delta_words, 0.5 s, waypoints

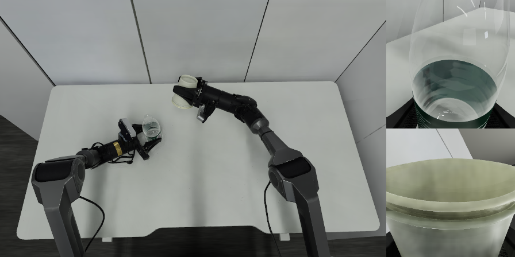R -37 684 470, -94 -15 31, -20 -50 -84, 59. L -140 875 388, 81 28 52, 54 -2 -84, 61. Camera 918, 1 91 42, 100 -1 0

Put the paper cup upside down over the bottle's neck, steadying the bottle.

R left 49 up 9 near 20 tipaway 27 tipright 5 close 1 L right 0 tipaway 0 close 3
